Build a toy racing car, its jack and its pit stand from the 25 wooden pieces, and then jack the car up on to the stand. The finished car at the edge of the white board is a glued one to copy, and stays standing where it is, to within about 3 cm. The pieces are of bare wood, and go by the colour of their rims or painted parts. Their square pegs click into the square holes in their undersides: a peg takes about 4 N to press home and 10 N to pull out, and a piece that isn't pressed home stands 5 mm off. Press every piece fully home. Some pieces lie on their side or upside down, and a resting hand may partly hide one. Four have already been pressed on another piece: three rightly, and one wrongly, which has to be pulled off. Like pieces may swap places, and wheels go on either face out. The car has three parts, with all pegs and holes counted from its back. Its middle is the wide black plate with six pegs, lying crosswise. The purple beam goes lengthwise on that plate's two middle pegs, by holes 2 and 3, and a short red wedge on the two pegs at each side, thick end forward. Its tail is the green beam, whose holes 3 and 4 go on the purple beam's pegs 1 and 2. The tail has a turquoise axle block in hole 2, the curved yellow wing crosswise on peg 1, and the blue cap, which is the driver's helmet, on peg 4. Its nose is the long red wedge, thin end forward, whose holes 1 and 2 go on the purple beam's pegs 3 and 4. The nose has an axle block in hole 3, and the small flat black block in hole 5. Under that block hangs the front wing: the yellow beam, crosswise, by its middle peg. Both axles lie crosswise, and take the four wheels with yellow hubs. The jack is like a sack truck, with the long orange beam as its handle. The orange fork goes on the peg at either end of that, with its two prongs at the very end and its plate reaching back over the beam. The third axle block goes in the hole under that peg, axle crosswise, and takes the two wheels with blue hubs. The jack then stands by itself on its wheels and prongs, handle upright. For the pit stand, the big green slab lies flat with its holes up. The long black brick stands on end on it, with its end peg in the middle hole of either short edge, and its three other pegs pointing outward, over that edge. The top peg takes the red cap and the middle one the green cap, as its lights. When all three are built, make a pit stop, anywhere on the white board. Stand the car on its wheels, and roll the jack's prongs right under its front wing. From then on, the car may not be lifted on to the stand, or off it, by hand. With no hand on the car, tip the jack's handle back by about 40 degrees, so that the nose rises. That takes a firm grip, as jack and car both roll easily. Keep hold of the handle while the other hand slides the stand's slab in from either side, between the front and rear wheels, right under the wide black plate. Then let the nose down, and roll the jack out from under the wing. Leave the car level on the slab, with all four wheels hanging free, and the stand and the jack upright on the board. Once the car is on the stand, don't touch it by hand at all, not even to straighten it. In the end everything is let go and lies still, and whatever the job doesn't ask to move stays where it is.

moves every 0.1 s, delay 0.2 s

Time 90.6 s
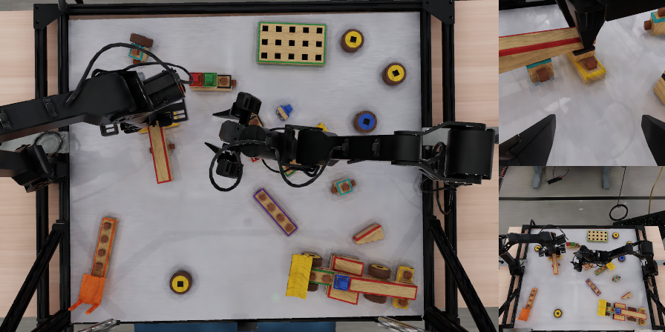C589 R477700273420554525528496596061 L445704278501600498402501481031

L498503499507500502490
L498503499503500502490
L498503499497500501490
L499501499496500501490
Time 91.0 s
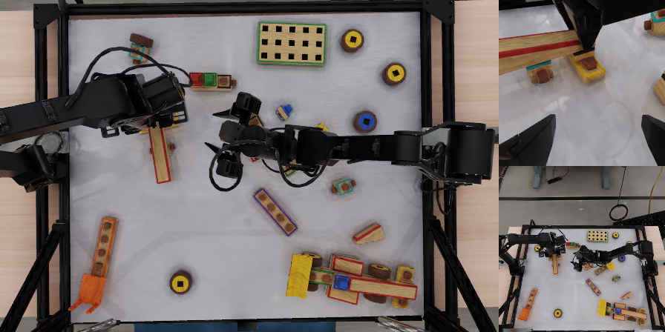C589 R477700273420554525528496596061 L446705278501600503402502481032

L499498500
hold
hold
hold
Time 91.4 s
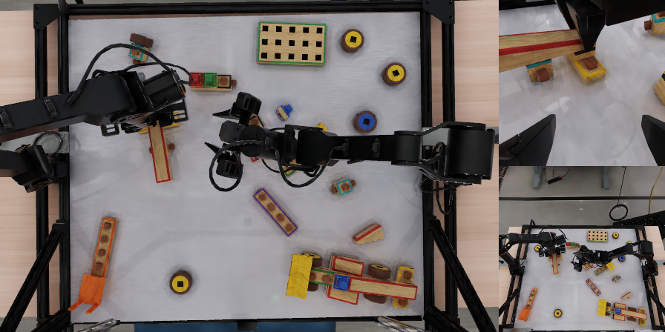C589 R477700273420554525528496596061 L445705278501600499402501481031

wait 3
R499493495500498497500 L500500500500500500515
R499485490501496495500 L500500500500500500515
R503487471504489485500 L500490500500500500514
R507495455505482476500 L500481500
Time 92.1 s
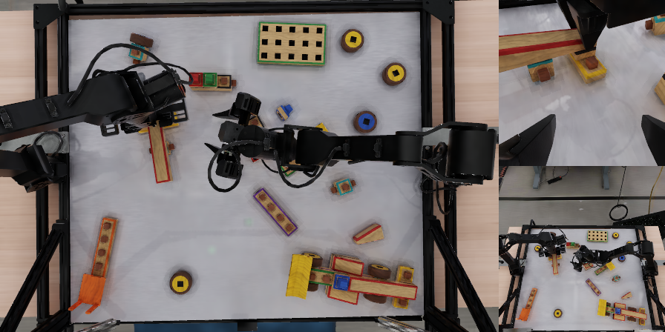C589 R477697271421557523525495597061 L445705278500600498402500481043

R517502443506476470500 L500470500
R526506441506474468500 L501464501
R535507445506473469500 L500469500
R541509447506473469500 L499477500
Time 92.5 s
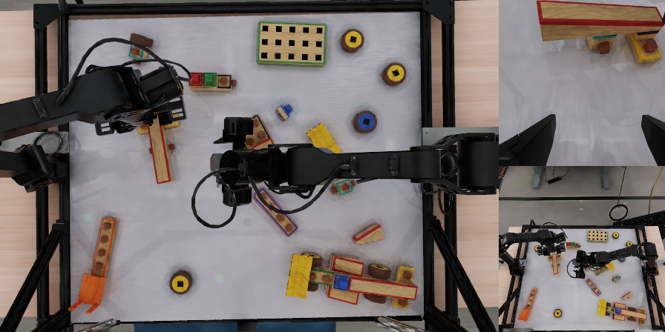C589 R484697251443582508491484598061 L446694278501600498402500481046

R547509453505474471500 L500489501
R551507457504474472500 L500496500
R547510466503477475500
R540512472503481479500
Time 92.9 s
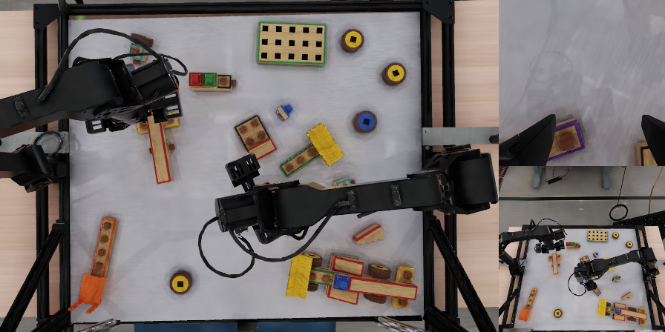C589 R504699232479598500450490586061 L445688278500600498402500481046

R525515484502489487500
R512516493501495494500
R504510498
R501504499
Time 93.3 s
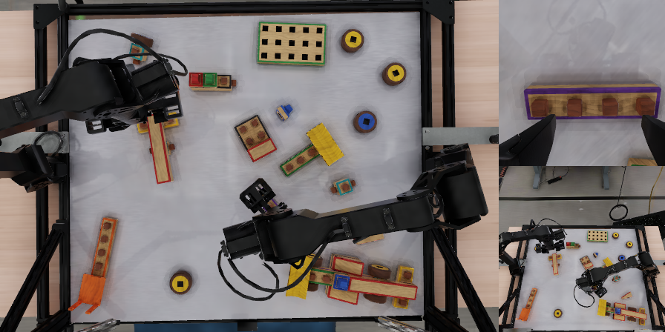C589 R516704225500600501434499575061 L445688278500600498402500481046

hold
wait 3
R500506499
R501512499
R501514500
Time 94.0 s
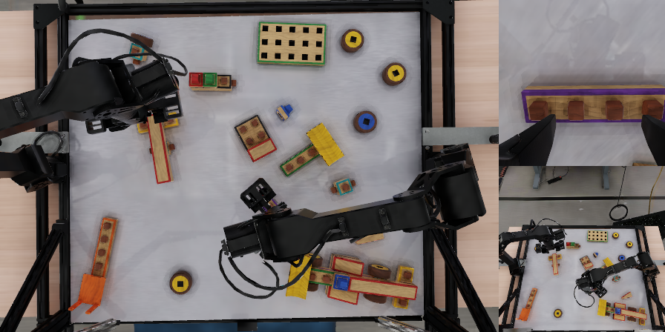C589 R517705225500600501434499575061 L445688278500600498402500481046

R500512500
R499507501500500500460
R499503501500500500460
R500500500500500500460
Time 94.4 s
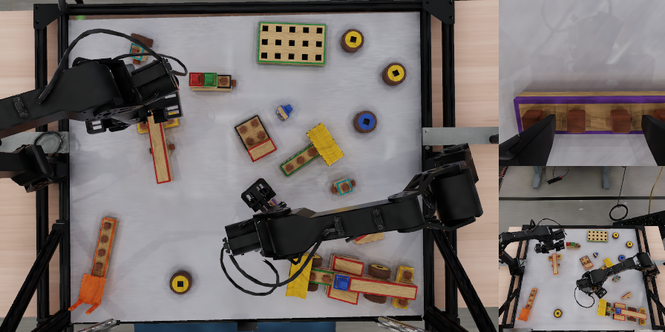C589 R517710225500600501434499575049 L445688278500600498402500481046

R500500500500500500460
R500500500500500500460
R500500499500500500460
hold
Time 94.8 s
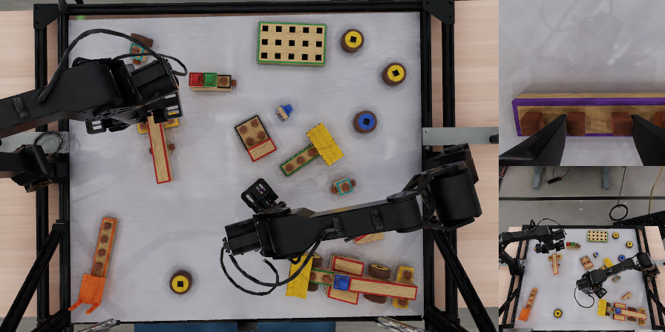C589 R517710225500600501434499575045 L445688278500600498402500481046

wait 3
R500490501 L501491501501504497500
R500480502500502500490 L501482500502508495500
R494467511499515500490 L504479501507519488500
R489460521499528500490 L505482502511529483500
R486463532499539500490 L506485503517535480500
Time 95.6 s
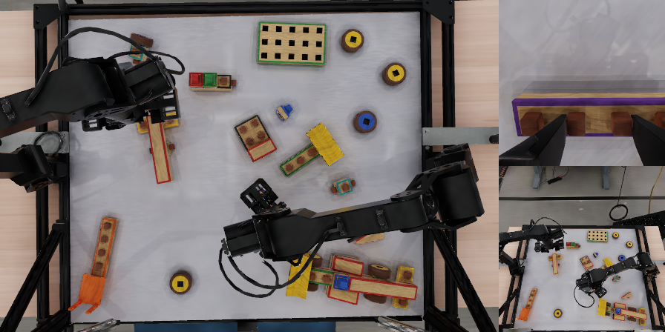C589 R516705225500600501436499577045 L446684278506600501401506489046

R487471537498544499490 L505488503520537480500
R488480539498547499490 L505488503524536481500
R490484540498547500490 L505488503526535482500
R492490541498546500490 L504487502529533484500
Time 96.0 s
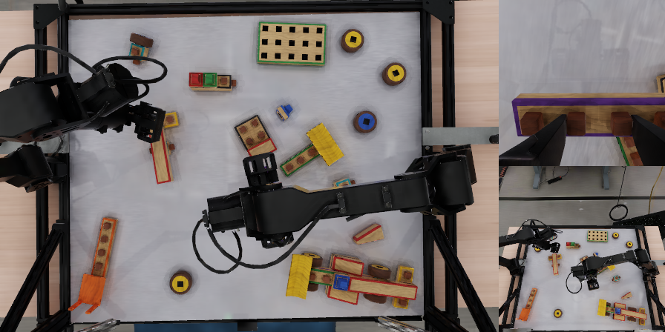C589 R509691240501600500494500600045 L448677280539591516416528546046

R493493541498547500490 L502486502531530485500
R494500542498546499490 L501482500530525487500
R495504542498546500490 L501478500527520489500
R497514536498539500490 L500479500518512493500
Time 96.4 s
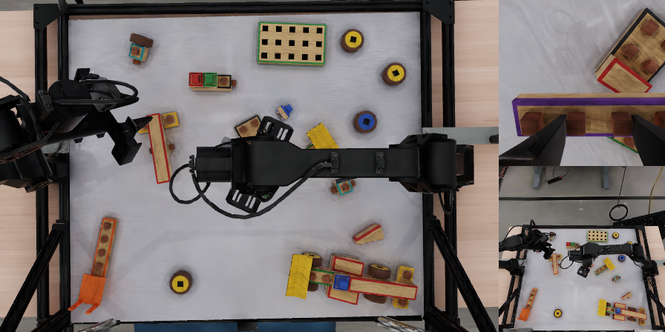C589 R505688256501600499556500583045 L449671281565570528449513585046

R498521530499533500490 L499482500509506497500
R499522517499520500490 L499490500503502499500
R500518508500510500490 L500496500
R500509502
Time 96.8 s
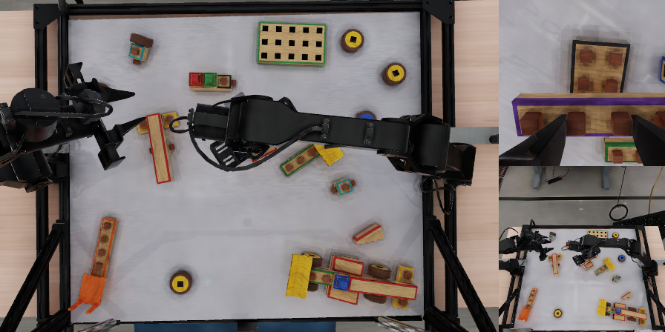C589 R503695268501600499587500549045 L449664281573561532459501591046

R500503500
hold
hold
R500505500
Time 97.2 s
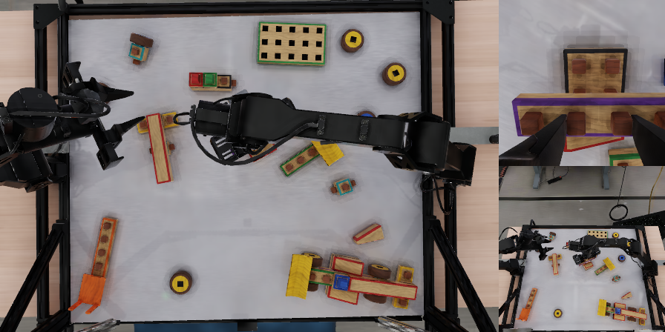C589 R503697268500600499588500548045 L449664281573561532459501591046

R500511501
R500514501
R500513500
R500509500
R500505500
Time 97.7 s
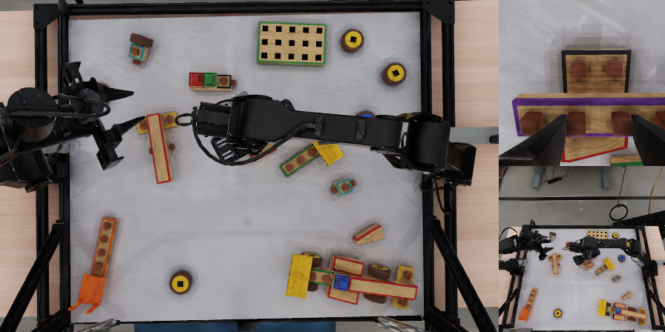C589 R503702268500600499588500548045 L449664281573561532459501591046

R500503500
R500504500
R500504500
R500505500
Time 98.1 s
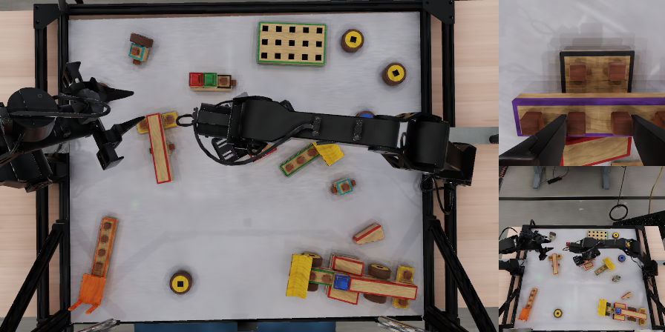C589 R503703268500600499588500548045 L449664281573561532459501591046

R500503500
hold
hold
hold
